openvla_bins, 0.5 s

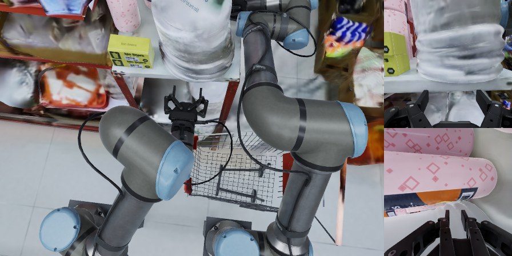R 82 -411 973, -91 -5 41, 37 33 87, 27. L -14 -142 990, 10 -93 35, 100 10 -3, 88. Camera 893, 0 -29 -96

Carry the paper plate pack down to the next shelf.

111 126 131 128 128 128 78 129 123 129 128 128 128 255
